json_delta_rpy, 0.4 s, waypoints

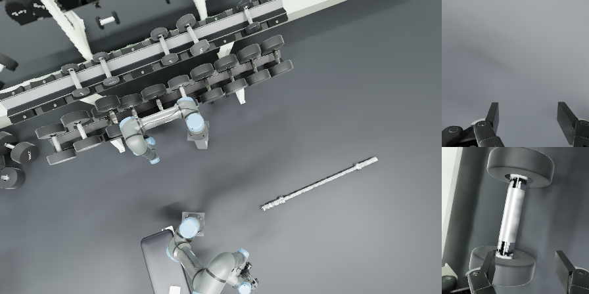R 567 -425 136, 16 -75 -64, -48 51 -72, 62. L -388 653 381, -10 -14 -98, 58 80 -17, 62. Camera -195 158 2266, 1 -21 -98, -100 -3 0

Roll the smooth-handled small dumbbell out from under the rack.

{"right": {"position": {"x": 5.9, "y": -64.8, "z": -24.0}, "rotation": {"roll": 2.1, "pitch": -8.0, "yaw": -8.4}}, "left": {"position": {"x": 0.0, "y": -0.2, "z": 0.0}}}
